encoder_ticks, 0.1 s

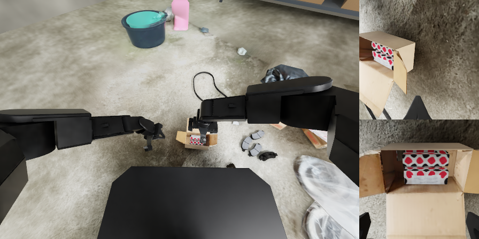R joints -60 14 106 -76 49 61 -20, 505 -73 172, 1 -1 -100, 10 99 -1, 98. L joints 48 -37 -100 75 -61 -7 29, 474 135 156, -2 -58 -82, 1 82 -58, 0. Torso joints 323. Base. Camera 216 27 773, 51 3 -86, 2 -100 -2
1371,2206,3259,1188,2609,2737,1824,98,2593,1625,914,2900,1356,1974,2383,0,323,0,0,2048

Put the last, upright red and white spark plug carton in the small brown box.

1371,2207,3259,1182,2608,2737,1823,100,2593,1625,914,2900,1356,1974,2383,0,323,0,0,2048
